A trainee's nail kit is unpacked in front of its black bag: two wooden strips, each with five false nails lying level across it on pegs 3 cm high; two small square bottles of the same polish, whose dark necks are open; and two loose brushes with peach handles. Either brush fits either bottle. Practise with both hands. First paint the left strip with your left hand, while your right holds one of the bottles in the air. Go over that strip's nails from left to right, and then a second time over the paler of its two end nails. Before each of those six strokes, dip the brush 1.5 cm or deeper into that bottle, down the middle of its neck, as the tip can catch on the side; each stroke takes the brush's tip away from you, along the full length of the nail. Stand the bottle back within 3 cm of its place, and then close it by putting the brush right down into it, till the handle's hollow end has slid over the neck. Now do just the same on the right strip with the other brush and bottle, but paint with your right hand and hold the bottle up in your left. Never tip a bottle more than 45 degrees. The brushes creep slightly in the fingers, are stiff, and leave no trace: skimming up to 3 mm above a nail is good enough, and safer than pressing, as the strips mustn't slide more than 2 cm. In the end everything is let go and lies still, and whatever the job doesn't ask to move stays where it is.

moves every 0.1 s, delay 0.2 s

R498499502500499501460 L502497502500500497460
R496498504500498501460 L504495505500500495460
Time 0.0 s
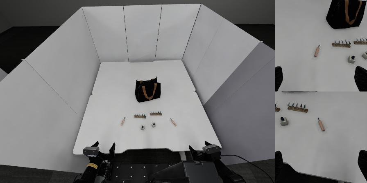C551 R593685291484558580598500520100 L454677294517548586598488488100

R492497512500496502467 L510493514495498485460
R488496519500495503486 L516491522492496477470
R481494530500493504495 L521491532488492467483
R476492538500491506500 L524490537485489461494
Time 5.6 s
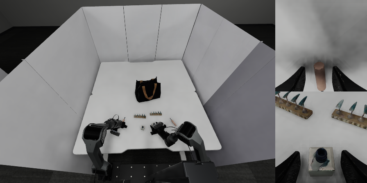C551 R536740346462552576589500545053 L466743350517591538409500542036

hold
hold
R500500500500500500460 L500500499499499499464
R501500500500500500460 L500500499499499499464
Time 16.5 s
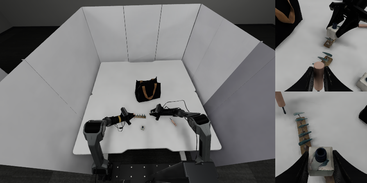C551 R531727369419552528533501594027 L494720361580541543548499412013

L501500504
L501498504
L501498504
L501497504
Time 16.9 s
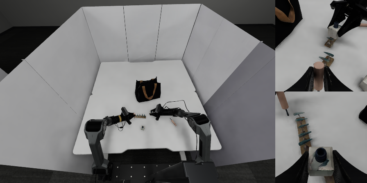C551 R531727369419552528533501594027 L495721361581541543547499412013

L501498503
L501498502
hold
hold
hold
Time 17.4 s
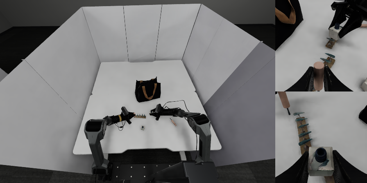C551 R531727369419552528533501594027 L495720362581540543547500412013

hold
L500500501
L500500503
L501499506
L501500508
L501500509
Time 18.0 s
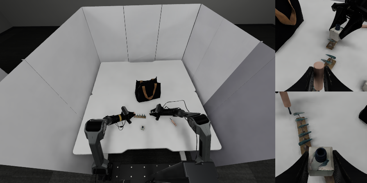C551 R531727369419552528533501594027 L495720363581540543547500412013

L501501509
L500501509
L500502509
L499503510
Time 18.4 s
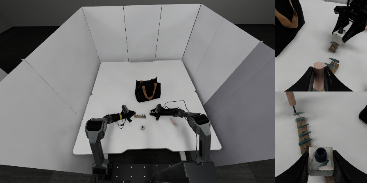C551 R531727369419552528533501594027 L496719366582539543547500411013

L500504510
L500504510
L500504510
L499498510
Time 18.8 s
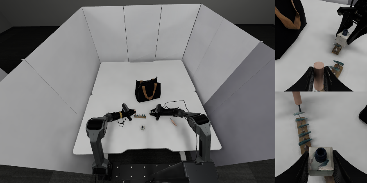C551 R531727369419552528533501594027 L497719370582539543546500411013

L499493511501499501490
L500477507
L500464504
L513451500
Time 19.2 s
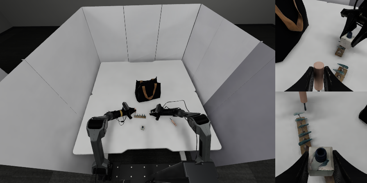C551 R531727369420552528533501594027 L497717373582539543547500412013

L526444498
L544459496500499501490
L555476496498498501490
L560490496499497501490
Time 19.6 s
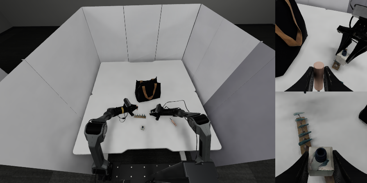C551 R531727369419552528533501594027 L505702372582539542546500411013

L561494497500496501490
L551497499500496500490
L541500501500496500490
L522508501499497501490
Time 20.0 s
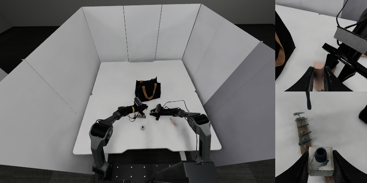C551 R531727369420552528533501594027 L527699369582540541545500411013

L510513501499497501490
L501513503
L499510504
L497508503
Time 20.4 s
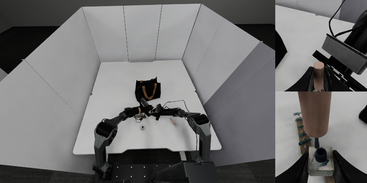C551 R531727369420552528533501594027 L534702368582540542546499411013

L497505502
L497504501
L497504501
L497504501
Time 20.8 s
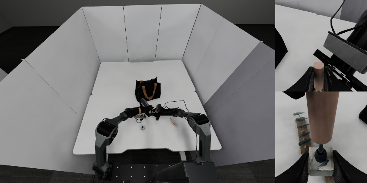C551 R531727369420552528533501594027 L534703369582540542546499411013

L497504501
L498503500
L499502500
hold
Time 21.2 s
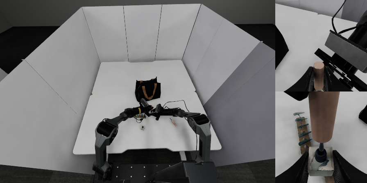C551 R531727369420552528533501594027 L533703369581540543547499412013

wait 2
L500501500
L500502500
L500506500
L500510500
L501513499
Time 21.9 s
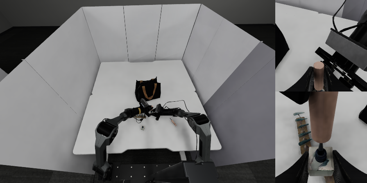C551 R531727369420552528533501594027 L533704369580541543548500412013

L501514499
L501511499
L501507499
L501502499
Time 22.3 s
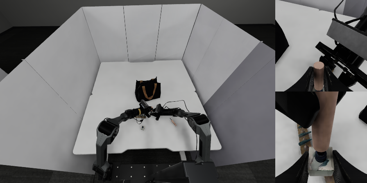C551 R531727369419552528533501594027 L533709369580542544548500412013

hold
L501498499
L501498499
L501499499
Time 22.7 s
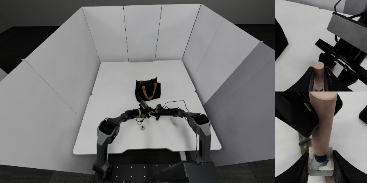C551 R531727369419552528533501594027 L533710369580542544548500412013

hold
hold
hold
hold
hold
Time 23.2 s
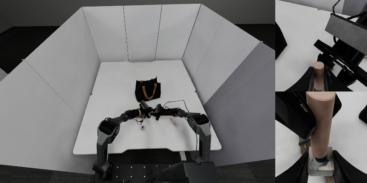C551 R531727369420552528533501594027 L533710369580541543547500412013

L499490504502500500490
L499480507503499500490
L499471506503499500490
L499463506503499500490
L493469503
L487480501
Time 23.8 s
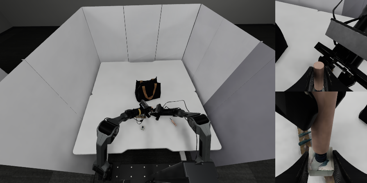C551 R531727369420552528533501594027 L533705369581540543547500412013

L471489496
L457495490
L446506484500500501490
L442515482
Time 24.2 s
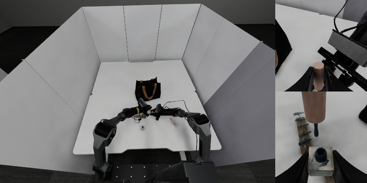C551 R531727369420552528533501594027 L526702368580540544549499413013

L443528482
L446537483502502500490
L461534487
L475532492
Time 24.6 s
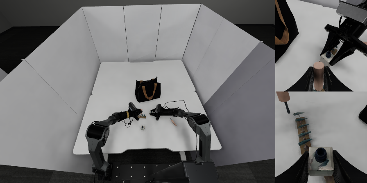C551 R531727369420552528533501594027 L506710362580541544549499413013

L492520501
L501510508502501500490
L504505508
L504502508501501500490
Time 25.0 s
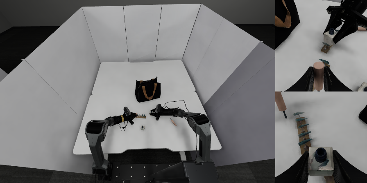C551 R531727369420552528533501594027 L500720360580541543548499412013

L504499505
L504498503
L504498502
L504498501
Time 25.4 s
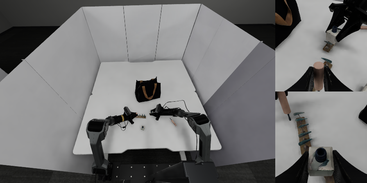C551 R531727369420552528533501594027 L500720362580541543548499412013

L504498501
L504498502
L503498501
hold
hold
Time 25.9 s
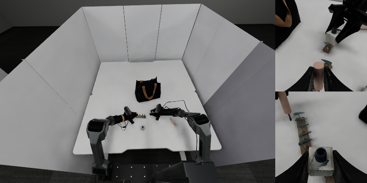C551 R531727369420552528533501594027 L501720363581540543547500412013

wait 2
L500500502
L500500503
L500500506
L500501508
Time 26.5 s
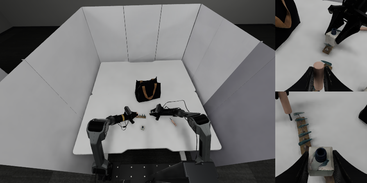C551 R531727369420552528533501594027 L501719363581540543547500412013

L501501509
L500501509
L500502509
L500502510
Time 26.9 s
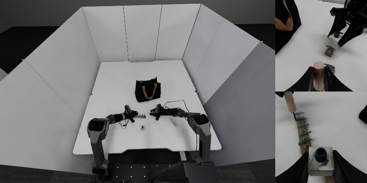C551 R531727369420552528533501594027 L502719366582539543546500411013

L500503510
L501503510
L500503510
L500504510
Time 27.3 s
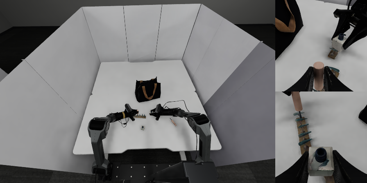C551 R531727369420552528533501594027 L502719369582539543546500411013

L500504510
L500503510
L500489508
L500474506501499501490
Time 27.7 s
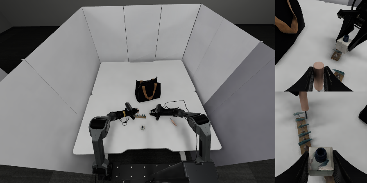C551 R531727369420552528533501594027 L503719372582539543546500411013

L505458502
L511445500
L529448497
L544455496501498500490
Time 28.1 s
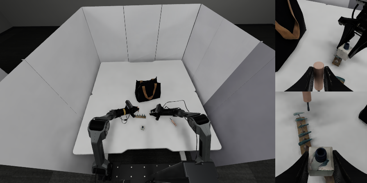C551 R531727369420552528533501594027 L505709373581540542546500411013

L555476494
L558492494499498501490
L548499497499497500490
L537501499499496500490
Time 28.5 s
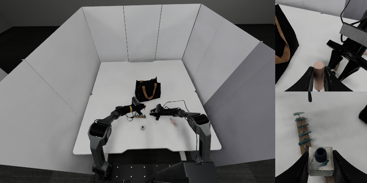C551 R531727369420552528533501594027 L523699370582540541545501410013

L520508500499496500490
L509514501499497501490
L502513503
L499511503
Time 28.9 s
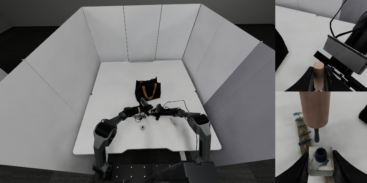C551 R531727369420552528533501594027 L533701368582540542546499411013

L498507503
L498505502
L497503502
L497503502
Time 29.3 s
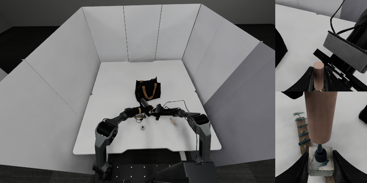C551 R531727369420552528533501594027 L534703369581540542546499411013

L497503502
L497503501
L498503501
L498503501
L499502500
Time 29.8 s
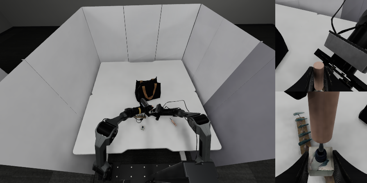C551 R531727369420552528533501594027 L533703369581540543547500412013

L499502499
hold
hold
hold
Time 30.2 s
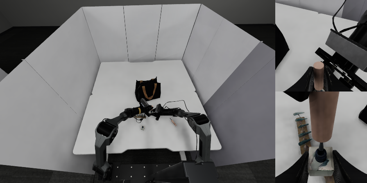C551 R531727369420552528533501594027 L533704369580541543547500412013

hold
L500500500
L500501501
L500505501
L500509500
L500513500
L501514499
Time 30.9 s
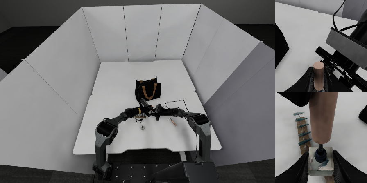C551 R531727369420552528533501594027 L533705369580541543548500412013

L501511499
L501508499
L501503499
hold
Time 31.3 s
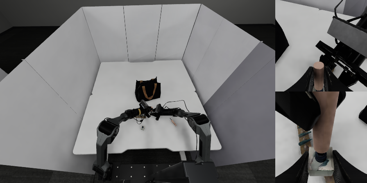C551 R531727369420552528533501594027 L533709369580542544548500412013

hold
hold
hold
hold
hold
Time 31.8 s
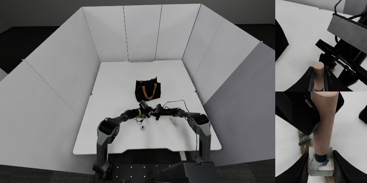C551 R531727369420552528533501594027 L533710369580542543548500412013

hold
hold
hold
L499491503502499500490
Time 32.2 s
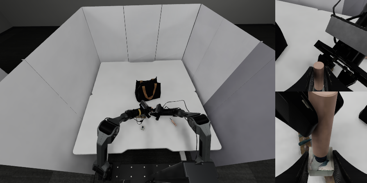C551 R531727369420552528533501594027 L533709369581541543547500412013

L498481506503499500490
L498472505503499500490
L498463505503499500490
L492469502
L484480499
L466497492501499500490
L452509485
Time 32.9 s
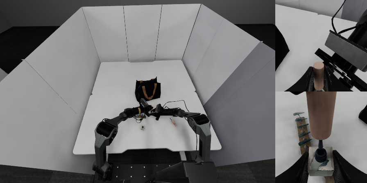C551 R531727369420552528533501594027 L532701369581540544547501412013

L445527480500501500490
L445539479
L459537484
L473533490
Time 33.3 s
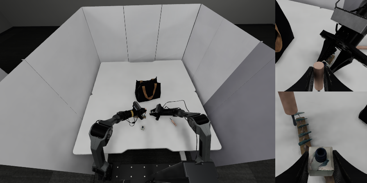C551 R531727369420552528533501594027 L514710363580541543548498412013

L488520502
L496510510
L500504510
L502501508
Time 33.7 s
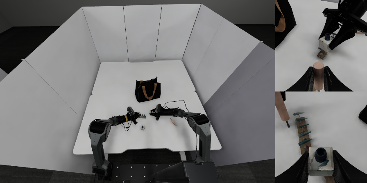C551 R531727369420552528533501594027 L507720361581541543547499412013

L502500504
L502498503
L501497504
L501496504
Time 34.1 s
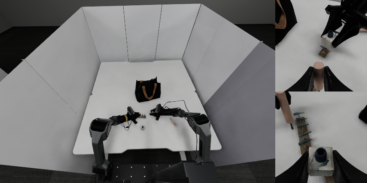C551 R531727369420552528533501594027 L507721362581541543548498412013

L501496504
L502496504
L501497503
hold
hold
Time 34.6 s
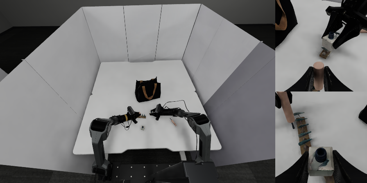C551 R531727369420552528533501594027 L507720363581540543547499412013

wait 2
L501500500
L501500501
L500500505
L500500507
L499500508
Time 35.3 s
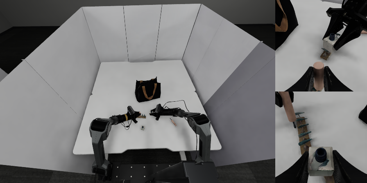C551 R531727369420552528533501594027 L507720364581540543547500412013

L499500508
L498501509
L498501509
L498502509
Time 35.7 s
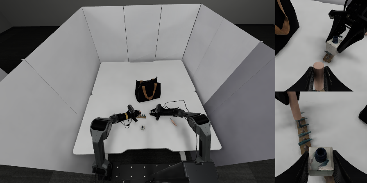C551 R531727369420552528533501594027 L508719367581539543547501412013

L498503510
L497503510
L497504510498499502490
L497495509
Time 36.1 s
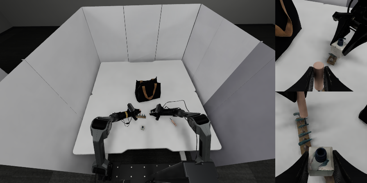C551 R531727369420552528533501594027 L507719370582538543546500411013

L497487508500499502490
L501471503
L506455499
L523446496
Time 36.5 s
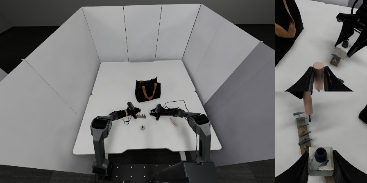C551 R531727369420552528533501594027 L507716372581539543546500411013

L538445494500499500490
L552466492
L557485492498499501490
L549497493
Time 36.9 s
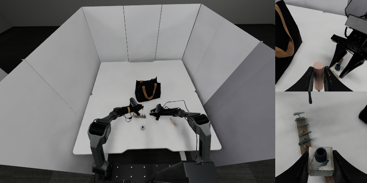C551 R531727369420552528533501594027 L518700371582538542546500411013

L539500496498497501490
L521509499498497501490
L509515501498497501490
L501514503499497501490
